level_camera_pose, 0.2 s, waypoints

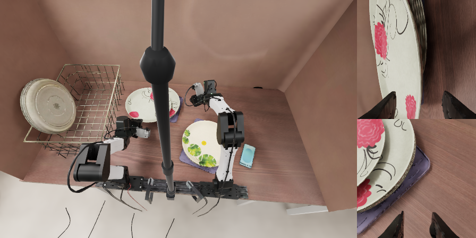R 110 834 688, -45 70 55, 84 14 52, 21. L -208 880 533, 31 55 77, -17 83 -53, 43. Camera 964, 2 84 54, 100 -2 0
R527709422455570555584514552021 L448720383531555577483583447043

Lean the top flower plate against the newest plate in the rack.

R528709422455571555585514551020 L448720384531555577483583447042
